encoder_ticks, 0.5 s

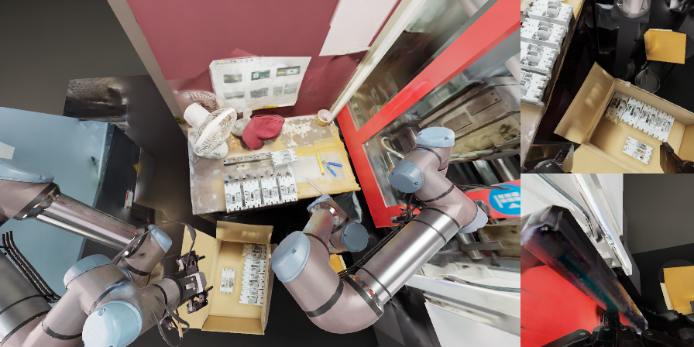R joints 30 -132 122 -81 -132 -57, 62 -651 351, -57 -35 -74, -7 92 -38, 0. L joints -42 -135 127 -96 -73 130, -8 131 292, 6 -35 -93, -98 -18 0, 88. Camera 76 -3 974, 31 -14 -94, -17 -98 8
2384,543,3438,1125,542,1401,0,1567,508,3497,960,1214,3527,88

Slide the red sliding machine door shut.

2270,483,3471,1079,545,1301,0,1567,508,3497,960,1214,3527,88
